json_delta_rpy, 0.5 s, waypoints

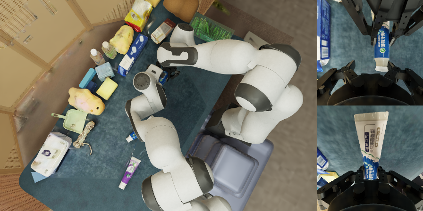R 457 -243 94, 1 50 -87, -100 1 0, 30. L 486 -179 88, 0 -23 -97, -100 -1 0, 85. Camera 315 61 1283, 7 -13 -99, -86 -51 0

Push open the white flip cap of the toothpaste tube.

{"right": {"position": {"x": -2.5, "y": 1.4, "z": -0.5}, "rotation": {"roll": 0.3, "pitch": 0.2, "yaw": 0.4}, "grip": 0.00}, "left": {"position": {"x": 24.0, "y": 25.0, "z": 4.8}, "rotation": {"roll": 0.4, "pitch": 0.0, "yaw": -1.2}}}
